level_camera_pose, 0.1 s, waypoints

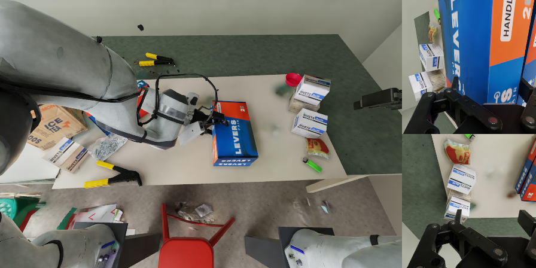R 439 328 267, 2 89 45, -100 1 1, 88. L 84 605 368, 81 59 0, -59 81 -1, 88. Camera 702, -1 87 50, 100 1 0
R610582317502589545400501501088 L521651342581559500441581499088

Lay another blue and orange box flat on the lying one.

R610582316501589545400501501088 L515650343582558499442582500088
